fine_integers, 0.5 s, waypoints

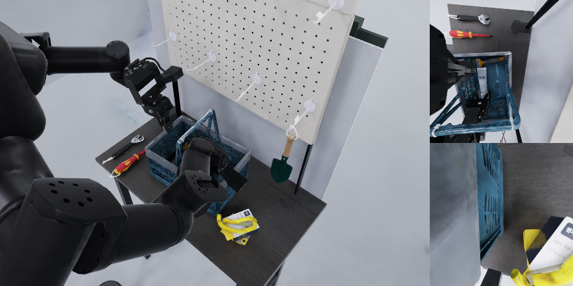R 472 -38 36, -5 12 -99, -100 -8 4, 45. L 475 131 204, 12 -23 -96, 7 -97 24, 0. Camera 3 -508 1013, 49 45 -75, 67 -74 0
47151,-3829,3618,-22597,20964,1810,4454,47549,13138,20401,28918,1248,1660,0

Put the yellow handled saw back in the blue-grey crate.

48921,-6742,19362,-23158,20354,1632,4500,47540,13119,20397,28921,1245,1667,0
